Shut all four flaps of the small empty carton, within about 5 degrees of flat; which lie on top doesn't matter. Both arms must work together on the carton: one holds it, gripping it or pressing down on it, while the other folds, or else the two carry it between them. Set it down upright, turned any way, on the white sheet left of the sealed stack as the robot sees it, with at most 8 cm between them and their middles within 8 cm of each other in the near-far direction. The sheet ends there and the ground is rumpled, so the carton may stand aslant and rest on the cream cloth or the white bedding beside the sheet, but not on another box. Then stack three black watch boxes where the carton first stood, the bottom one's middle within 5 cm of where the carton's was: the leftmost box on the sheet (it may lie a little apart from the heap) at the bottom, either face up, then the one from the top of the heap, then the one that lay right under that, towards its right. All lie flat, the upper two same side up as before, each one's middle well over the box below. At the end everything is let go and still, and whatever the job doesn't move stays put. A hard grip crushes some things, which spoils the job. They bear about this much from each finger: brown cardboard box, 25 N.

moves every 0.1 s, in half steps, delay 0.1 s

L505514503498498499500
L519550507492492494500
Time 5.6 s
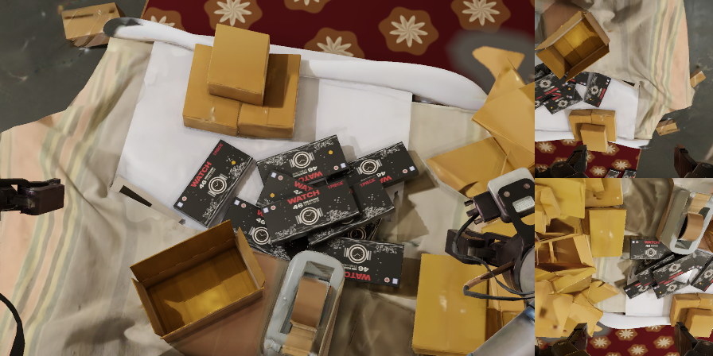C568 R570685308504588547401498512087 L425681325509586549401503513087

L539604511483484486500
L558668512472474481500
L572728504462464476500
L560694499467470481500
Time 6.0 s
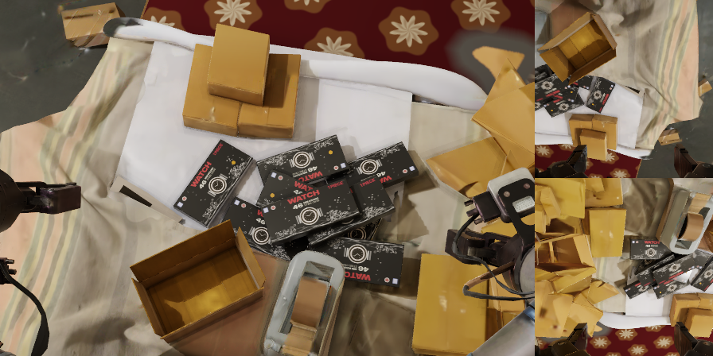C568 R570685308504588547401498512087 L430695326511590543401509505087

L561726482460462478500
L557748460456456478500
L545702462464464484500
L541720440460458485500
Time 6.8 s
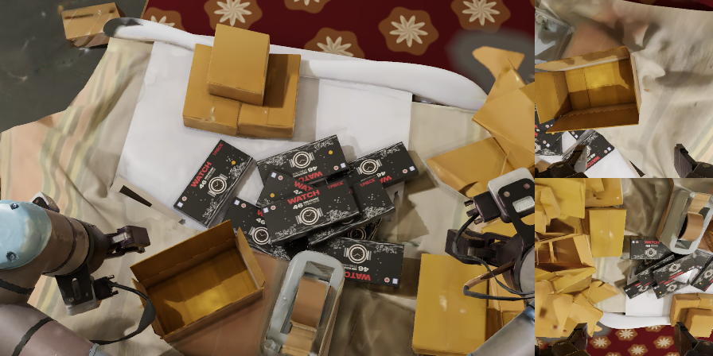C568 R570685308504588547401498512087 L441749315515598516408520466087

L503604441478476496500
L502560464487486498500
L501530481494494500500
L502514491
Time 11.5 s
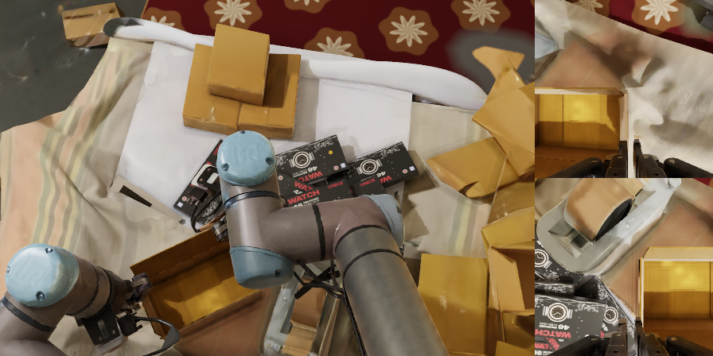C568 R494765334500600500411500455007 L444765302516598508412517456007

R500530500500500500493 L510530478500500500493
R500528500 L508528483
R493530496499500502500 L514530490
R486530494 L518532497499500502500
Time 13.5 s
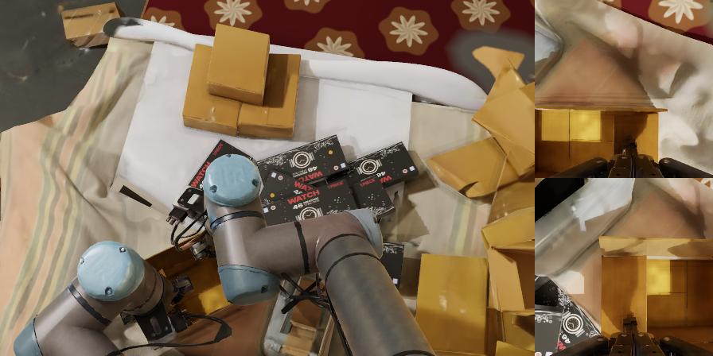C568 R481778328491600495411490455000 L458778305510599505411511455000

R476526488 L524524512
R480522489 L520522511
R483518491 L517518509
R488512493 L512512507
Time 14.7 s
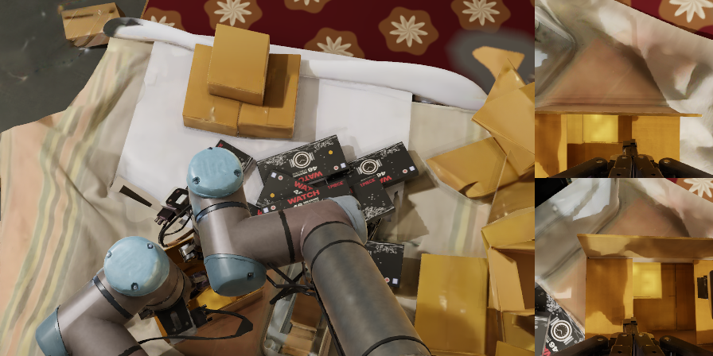C568 R478774327496599484411489457000 L465774307505600506411508455000

R501424525466500485500 L537426483505500511500
R495448533471500488500 L536450479505500509500
R490470538476500490500 L536470475504500507500
R487482541481500491500 L536484473502500508500
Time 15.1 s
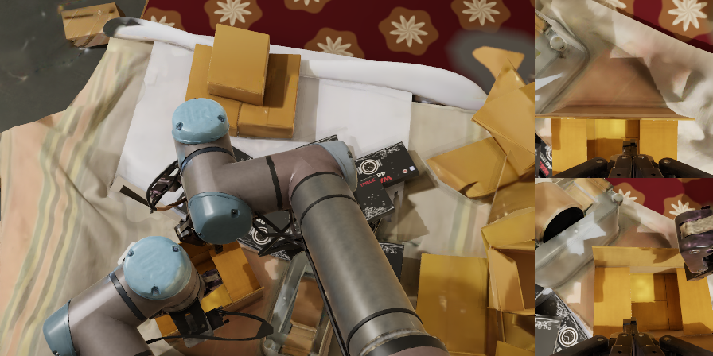C568 R478766330502595470410489458000 L469765305501600508411504455000

R488492543483500491500 L535492471502500506500
R488496537486500494500 L531496476
R489498539488500493500 L530498474502500506500
R489498539488500493500 L530498474
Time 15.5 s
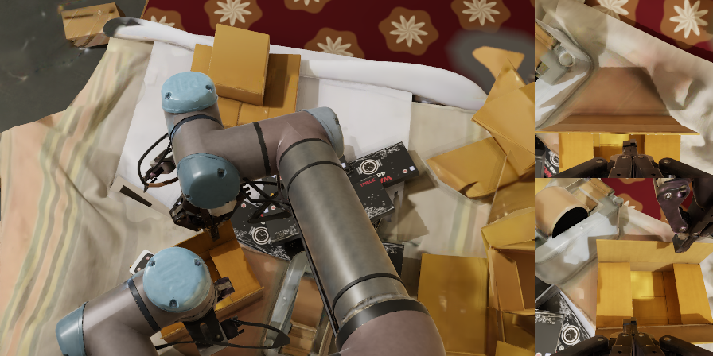C568 R477765334505593464410489459000 L473765302498600509411503455000

R487498541486500494500 L532498474504500505500
R488498537488500493500 L529498477
R488504537488500493500 L529504477
R488510537488500493500 L529510477501500504500
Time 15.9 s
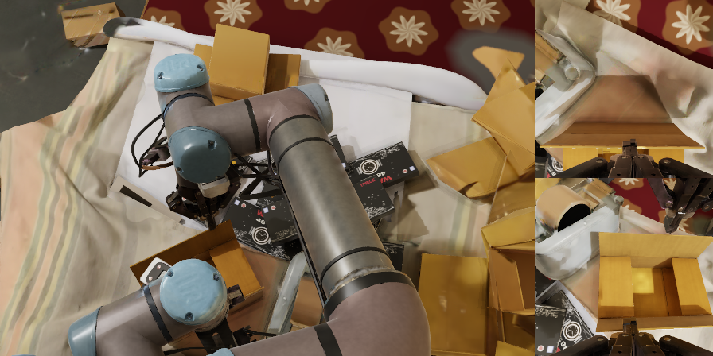C568 R475765339507591459409489460000 L477765299496599510411501455000

R491512532488500495500 L523512481
R494522523491500497500 L517522487
R498530513 L510532493
R498530507 L503532497
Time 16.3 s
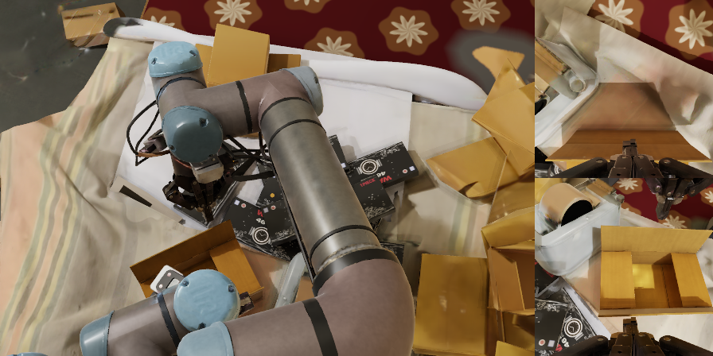C568 R474767343509589454409489460000 L480766297495599510411501455000

R505530494 L498532507
R510528485 L492530515
R511524480 L491524517
R515516473 L486518523
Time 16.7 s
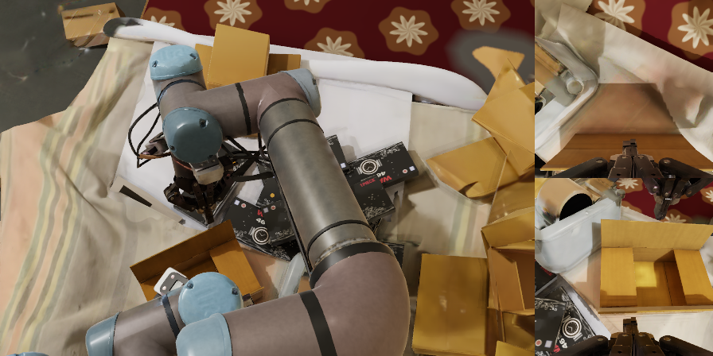C568 R474770342509588454409489460000 L480769297495599510411500455000

R518508468 L483512526
R521502465 L482510530
R519500467 L483506528
R519502467 L484506530
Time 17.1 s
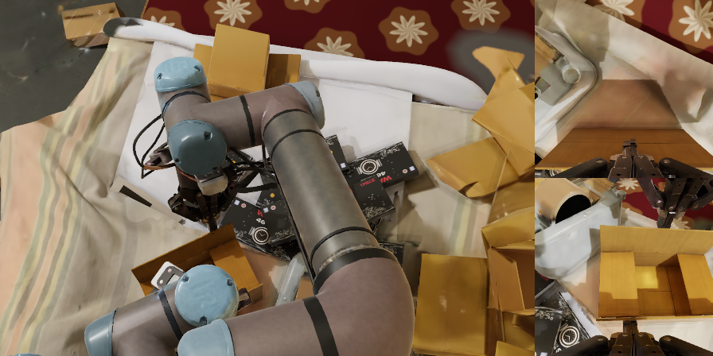C568 R476772338510588453409489460000 L478771301495599510411500455000

R521506465 L484506530
R521508465 L484508532
R518508470 L486506525
R516512470 L486508525
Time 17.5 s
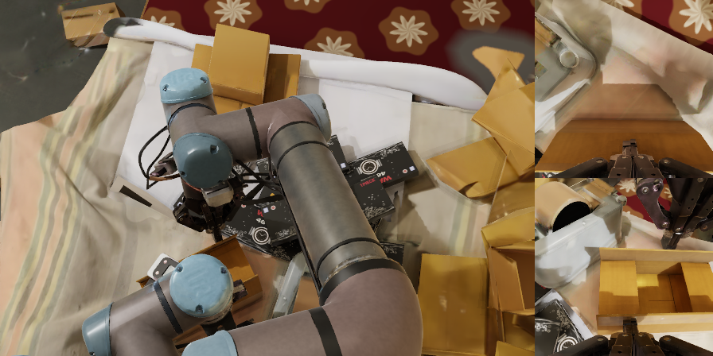C568 R479773333510588453409489460000 L476772304495599510411500455000

R517516472 L485510525
R518520470 L485512527498500499500
R515518475 L486512523
R517520474 L486514523
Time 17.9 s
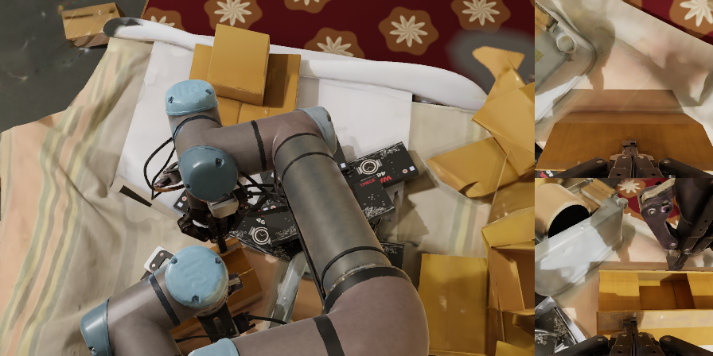C568 R480776330510588453409489460000 L474773307495599510411500455000

R517520472 L486514523
R517524472 L486516525498500499500
R515520475 L488514522
R506510492 L490512522495500497500
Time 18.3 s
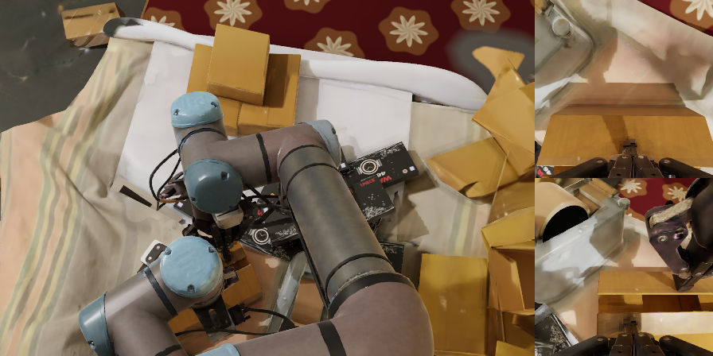C568 R482779326510588453409489460000 L472775310496599509411500455000

R498500509 L491512519493500496500
R492492523 L493512519490500495500
R488488529 L494510516490500495500
R486490529501502502500 L494510514491500497500
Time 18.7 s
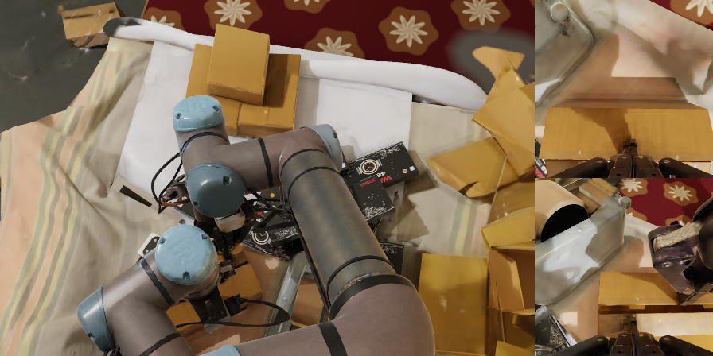C568 R482779327509588454409489460000 L471776312497600506411500455000

R486490529 L496510514491500497500
R485490527 L495510512493500496500
R487492527 L497508509493500496500
R486492525 L497508509493500496500
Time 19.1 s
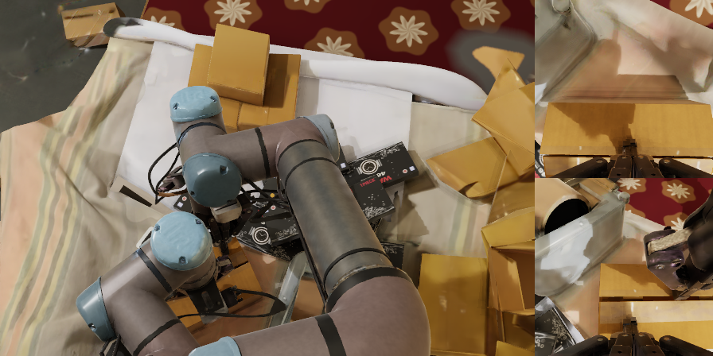C568 R480777331509588454409488461000 L471778314499600502411500455000

R489494520 L498506507
R491496517 L498506507
R490498515 L497508505
R490500515 L499508504
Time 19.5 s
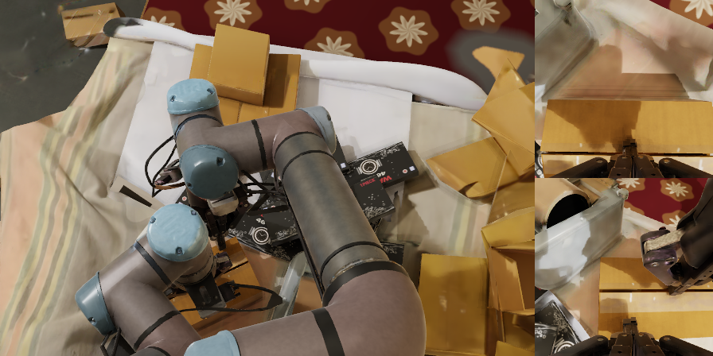C568 R479777333508588454409488461000 L471778315500600500411500455000

R489500514 L499508502
R491502513 L499508502
R491502513 L499506502
R493500511 L498506501
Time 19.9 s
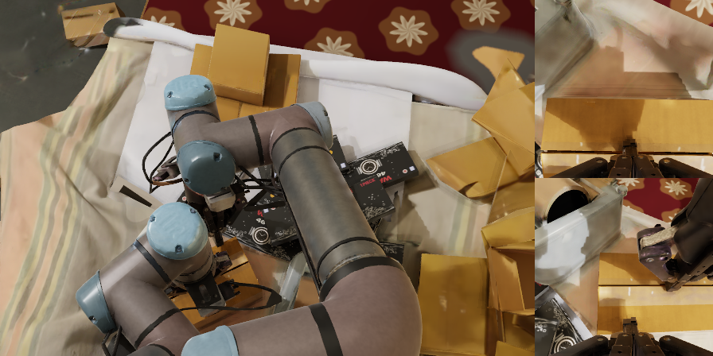C568 R478777334508588454409488461000 L471779315500600500411500455000

R495500510 L498506501
R494500508 L498506501
R494500508 L498506499
R494502508 L498506499
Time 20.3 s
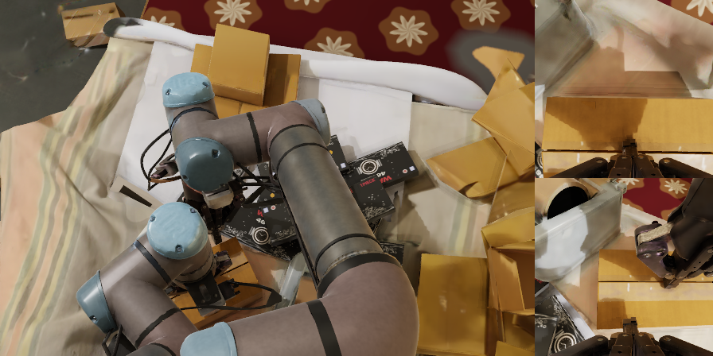C568 R477777335508588454409488461000 L471780315500600500411500455000

R494502508 L498506499
R496502507 L498506499
R496500507 L498506499
R496500507 L499506498
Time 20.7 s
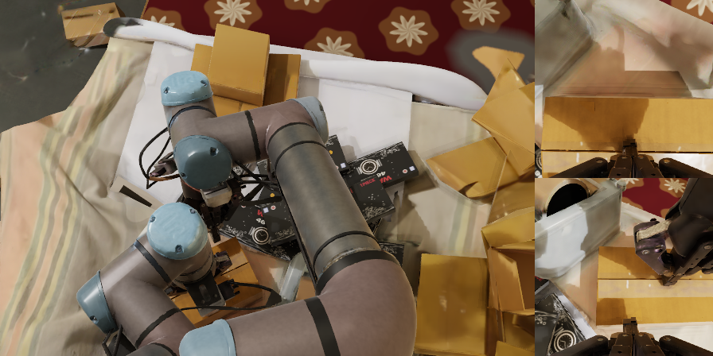C568 R477777336508588454409488461000 L470781315500600500411500455000

R494500508 L500504500
R494500508 L500504500
R494500508
R495502506 L500504500
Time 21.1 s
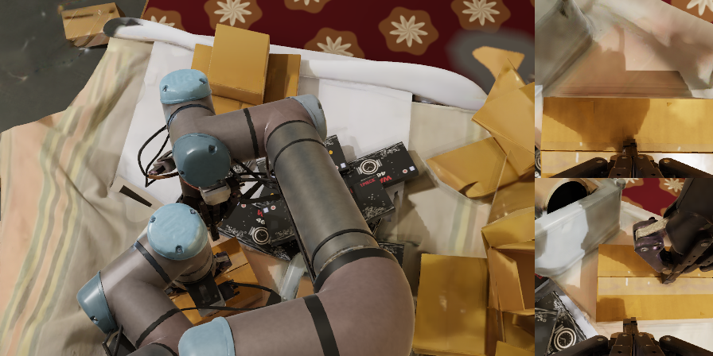C568 R476778337508588454409488461000 L470781315500600500411500455000

R497500505
R497500503
hold
hold
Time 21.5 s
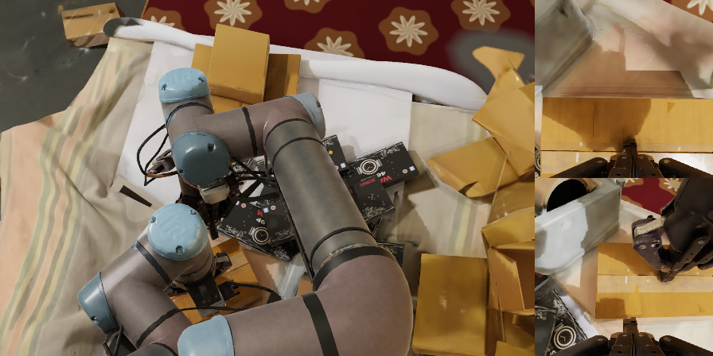C568 R475778338508588454409488461000 L470782315500600500411500455000

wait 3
L512490499
L524482497
L534482496
L539482499
L539488499
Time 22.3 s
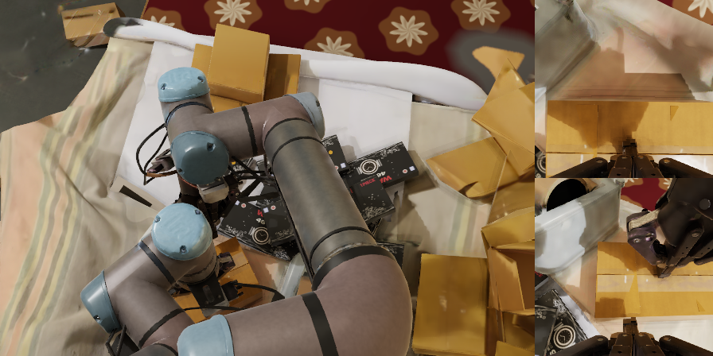C568 R475778338508588454409488461000 L473780315500600500411500455000

L535492500
L530496502
L527498500
L525498501
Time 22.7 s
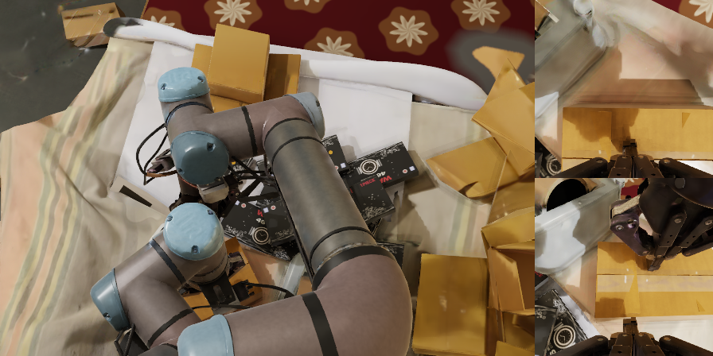C568 R475778338508588454409488461000 L477779315500600500411500455000

L523498501
L523498501
L521498500
L519498501
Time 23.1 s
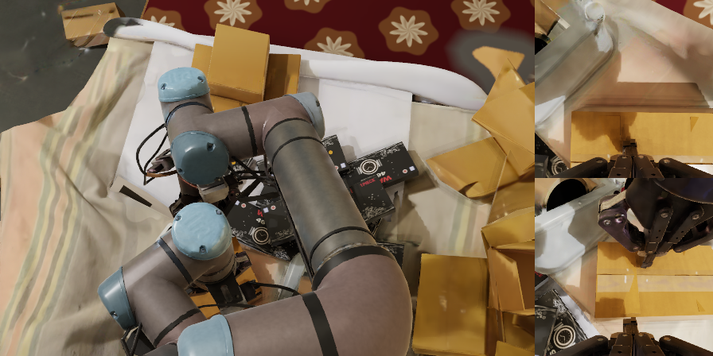C568 R475778338508588454409488461000 L479779315500600500411500455000

L517500501
L517500501
L515500500
L513500500
